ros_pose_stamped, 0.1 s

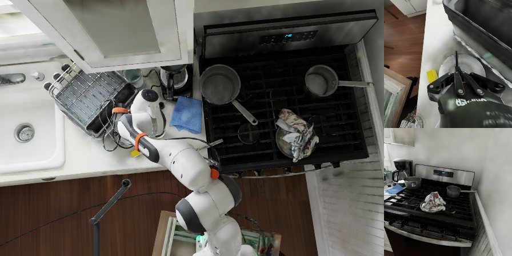R 438 518 48, -36 36 -86, 91 32 -25, 4. Camera 292 181 1350, 17 3 -98, 19 -98 0
pose: {position: {x: 0.4376, y: 0.5184, z: 0.0477}, orientation: {x: -0.582, y: -0.768, z: -0.037, w: 0.263}}
gripper: {position: 0.0040}

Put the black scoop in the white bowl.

pose: {position: {x: 0.4412, y: 0.5147, z: 0.0541}, orientation: {x: -0.586, y: -0.770, z: -0.035, w: 0.250}}
gripper: {position: 0.0269}
